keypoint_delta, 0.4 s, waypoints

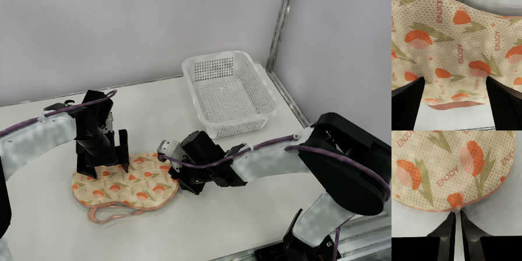R -40 701 379, -61 74 29, 39 -3 92, 10. L -245 661 405, 1 97 24, 98 -6 18, 84. Camera 724, 0 77 64, 100 0 0

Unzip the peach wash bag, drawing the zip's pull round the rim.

R501498566497499437472501422 L499528500494507492485497490
